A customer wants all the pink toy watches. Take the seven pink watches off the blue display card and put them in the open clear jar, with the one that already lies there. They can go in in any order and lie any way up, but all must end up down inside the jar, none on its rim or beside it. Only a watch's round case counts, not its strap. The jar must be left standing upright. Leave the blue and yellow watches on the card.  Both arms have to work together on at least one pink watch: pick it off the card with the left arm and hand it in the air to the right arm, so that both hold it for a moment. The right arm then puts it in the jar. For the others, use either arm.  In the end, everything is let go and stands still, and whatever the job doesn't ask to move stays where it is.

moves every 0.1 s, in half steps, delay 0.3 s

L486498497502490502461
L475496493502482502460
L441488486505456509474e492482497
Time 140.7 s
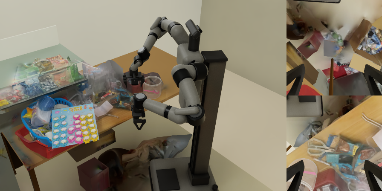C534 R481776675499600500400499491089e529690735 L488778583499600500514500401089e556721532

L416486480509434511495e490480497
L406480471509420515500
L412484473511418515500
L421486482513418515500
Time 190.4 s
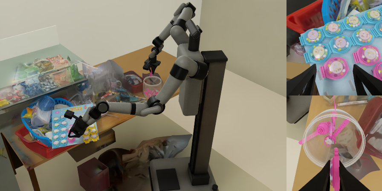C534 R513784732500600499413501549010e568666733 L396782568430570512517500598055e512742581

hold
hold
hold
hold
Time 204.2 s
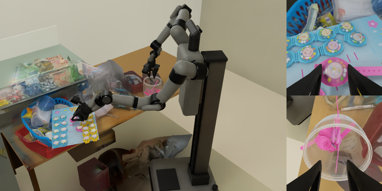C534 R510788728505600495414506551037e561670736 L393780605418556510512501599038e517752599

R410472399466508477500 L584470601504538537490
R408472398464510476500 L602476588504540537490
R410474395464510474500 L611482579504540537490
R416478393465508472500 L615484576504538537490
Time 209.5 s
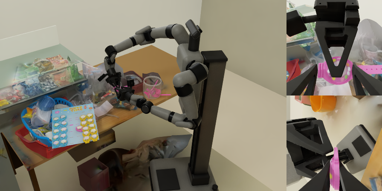C534 R456771663537565433443572538010e509701721 L455770662435494575572525565052e565772585

R582512601526494517491 L426496390496458457500
R588518609530496519491 L422494390496454455500
R592516608532494523491 L422484394496452455500
R588510609534492525491 L422484394497452453500
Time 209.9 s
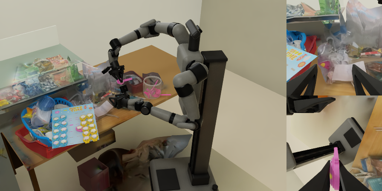C534 R463768678534575443435563543010e518691728 L445775642422513560562512578052e565772583

R588510609536492526491 L424482398498452456500
R585512611536492526491 L420482398496452455500
R586512609534492525491 L421494402497454453500
R588512607534492525491 L418490399496454455500
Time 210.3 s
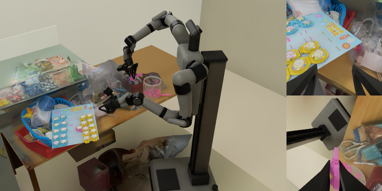C534 R482773697525589462425543550010e538680736 L430774619415544530533499595052e550771590

R586512603532494523491 L418498417496462463500
R582512601528494521491 L422510438497470470500
R564520583523496516491 L437524470498480478500
R552530563517498512491 L449530485498484484500
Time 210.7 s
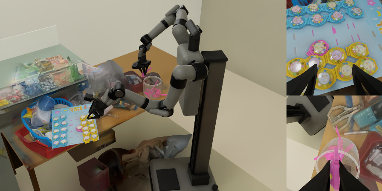C534 R501777717512598484416518551010e559670736 L414775596429570501498497600052e525759599

R523530530509496507491 L466520503499492490500
R511528515506498503491 L480514504499496494500
R497514508506498503491 L488500501
R498506500
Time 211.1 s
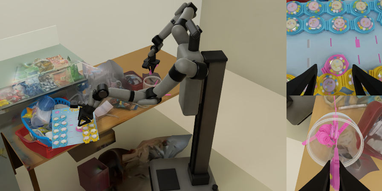C534 R513782731502600497413503550010e570666733 L403781589442581490483500599052e509743604

L502504498
L502506496
L502506496
L502506498
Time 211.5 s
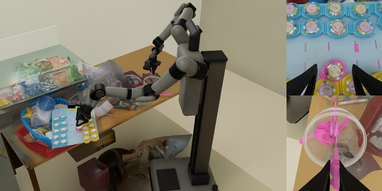C534 R514784733501600499413501550010e569666733 L400781589443581489482500598052e507738605

hold
hold
hold
R500514500 L498508498500496500500
R500526500 L496516498
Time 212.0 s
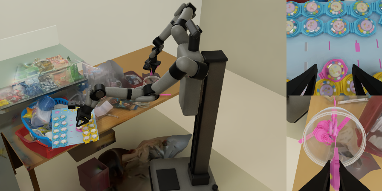C534 R514784733500600500413500550010e568667734 L401782589443582489482501598052e506738605

R502560498 L498530500500490500500
R502586498 L498538502500484500500
R507608489 L505538507502490500500
R507612487 L509530511
R512596485 L514530505e510516519
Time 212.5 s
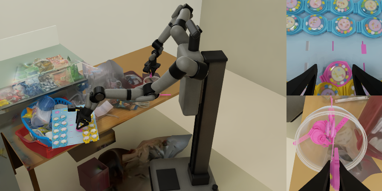C534 R513792734499600502413498549010e563670736 L400787587444582485475501597052e506737606

R512578485 L512524501e508510519
R505552488 L507514507
R501534494 L507512507
R494514495498502502514 L506510503502500498475
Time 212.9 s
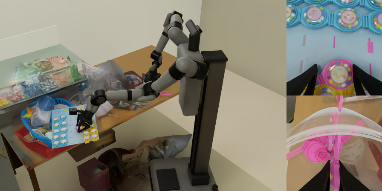C534 R515811733501600501413500549010e549682739 L401791588444581483473502596052e507738608

R492504499498502502511 L506510505502500498475
R492500501498502502509 L506508503500500498486
R492498501 L506508503500500498490
R494498499 L504508502500500498490
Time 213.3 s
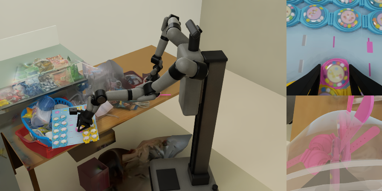C534 R517817732502600501413501549015e545687740 L401791588443580483472501596039e507738610

R494498499 L504508502500500498490
R483496506 L504508502
R477494514 L504508502
R483482510 L498496502
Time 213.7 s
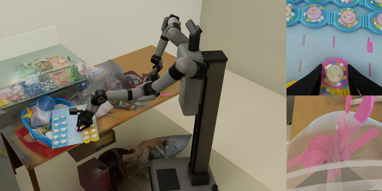C534 R516817732501600500413501549019e545687740 L401791588443580483472501596038e507738610

R494472499 L490484501
R498436496 L487460505502502500490
R504408502 L485436509
R500382504502500500519 L488432539501510512490
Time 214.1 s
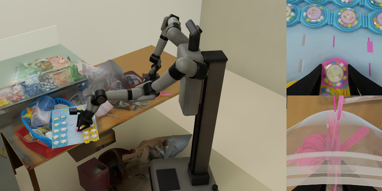C534 R513816733501600500413501550019e546686739 L401791588444581483472501596038e507738610

R492370501502500500519 L491434567500518520490
R468386475494504495511 L504450605502530524490
R448408455487508491500 L519466610502536524490
R419438424477508488500 L531466612501540530490
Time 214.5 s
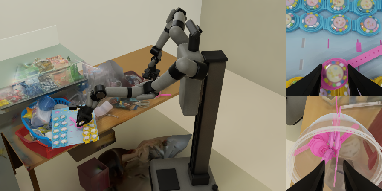C534 R513798730502600498413502549032e555675738 L400783593441579486477501597038e508739611

R409458403472506483500 L538462604501542534490
R406472396468506479500 L556474606500548536490
R408472398466508477500 L569476597500550538490
R410474399466508475500 L588484587500550538490
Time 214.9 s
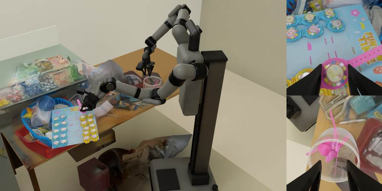C534 R502781720509599487416515553037e558671736 L405775618426567504505499600038e520753612

R412474397464508474500 L598490582498552538490
R416478395465508472500 L607492579498552536490
R416478395467508473500 L609492577499550534490
R418478395468508477500 L607490577501544532490e578516443
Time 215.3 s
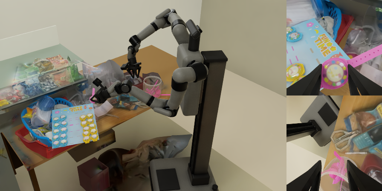C534 R481774701521591463424539552037e539679736 L419771639418546532539504592038e537766602

R420478396470506479500 L605490575501540530490e567508452
R434482413477504484500 L589490559500530524490
R445484428485502488500 L572488547498524518490
R466490454491502491500 L543482530499516514490
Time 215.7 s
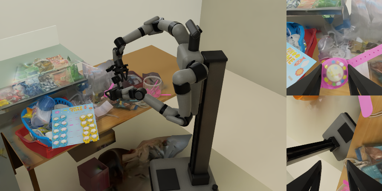C534 R463769682531576443436561546037e521690730 L441771655424528559564516575038e554771590

R477492472494500495500 L528480521501510510490
R491496487 L511480509501504506490
R496496498 L506480505501502506490
L500482500
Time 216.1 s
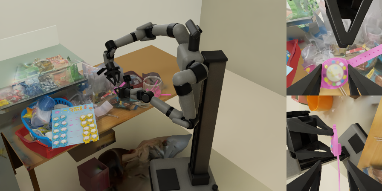C534 R453767670535567434441570540037e510696722 L453772664431522569572523565038e561772585

L500480500
L500482500
L500480500
L500486502
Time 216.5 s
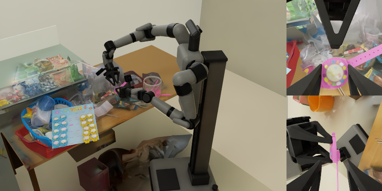C534 R452767669536566434442571539037e509697721 L454772665431522570573523564038e561772584

L500492502
L498494500
L498496498
hold
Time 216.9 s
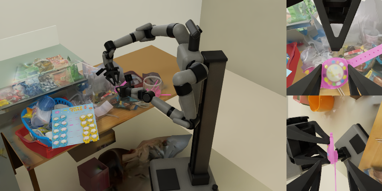C534 R453767669536566434442571540037e509697721 L455770665432520570573524564038e561771584

hold
hold
R505506488
R513512475
